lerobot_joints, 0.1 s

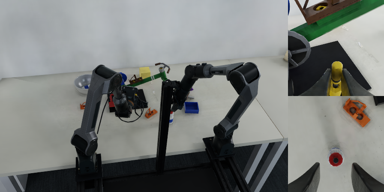R joints 28 81 -43 21 46 -60, 206 -124 120, 8 30 -95, 97 -26 -1, 40. L joints -48 115 -34 -26 -54 6, 344 46 73, 83 -35 -42, -39 -92 0, 12. Camera -688 184 1000, 74 -13 -66, -16 -99 2
{"right_j1.pos": 28.5, "right_j2.pos": 80.8, "right_j3.pos": -42.8, "right_j4.pos": 20.7, "right_j5.pos": 45.6, "right_j6.pos": -59.7, "right_grip.pos": 40, "left_j1.pos": -48.2, "left_j2.pos": 115.4, "left_j3.pos": -33.8, "left_j4.pos": -26.3, "left_j5.pos": -54.1, "left_j6.pos": 5.5, "left_grip.pos": 12}

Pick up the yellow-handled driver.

{"right_j1.pos": 28.5, "right_j2.pos": 80.5, "right_j3.pos": -42.6, "right_j4.pos": 20.6, "right_j5.pos": 42.6, "right_j6.pos": -58.2, "right_grip.pos": 41, "left_j1.pos": -48.0, "left_j2.pos": 115.9, "left_j3.pos": -33.8, "left_j4.pos": -25.7, "left_j5.pos": -54.4, "left_j6.pos": 5.6, "left_grip.pos": 30}
